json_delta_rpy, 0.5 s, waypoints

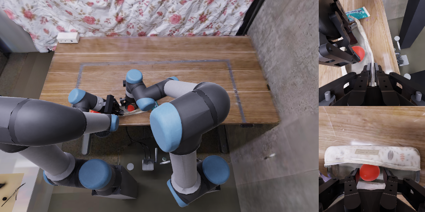R 397 135 43, -2 16 -99, 13 -98 -16, 47. L 356 196 48, 8 -58 -81, -97 13 -19, 7. Camera -119 2 1016, 47 -3 -88, -4 -100 1

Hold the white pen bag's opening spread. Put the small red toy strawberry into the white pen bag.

{"right": {"position": {"x": -1.2, "y": -2.1, "z": 13.0}, "rotation": {"roll": -0.1, "pitch": 0.1, "yaw": 0.0}, "grip": 0.54}, "left": {"position": {"x": -0.1, "y": 0.0, "z": -0.2}, "grip": 0.00}}
